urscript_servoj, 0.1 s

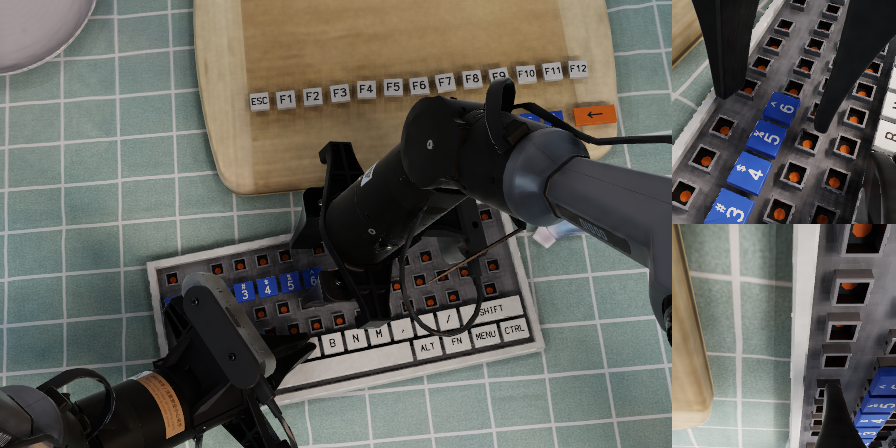R joints 42 120 -71 45 39 86, 263 36 36, -9 49 -87, -99 -16 2, 43. L joints -42 106 -13 14 -56 1, 200 52 31, 43 -69 -57, -85 -53 0, 0. Camera 12 5 872, 33 1 -94, -3 -100 -3
servoj([0.7262, 2.0904, -1.2337, 0.7784, 0.6811, 1.5014]) # right
rq_move(145) # right
servoj([-0.7247, 1.8546, -0.2273, 0.2403, -0.9714, 0.0242]) # left
rq_move(255) # left

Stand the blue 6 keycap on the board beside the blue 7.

servoj([0.7318, 2.1013, -1.2355, 0.7791, 0.6836, 1.4873]) # right
rq_move(142) # right
servoj([-0.7212, 1.8575, -0.2268, 0.2468, -0.9394, 0.0178]) # left
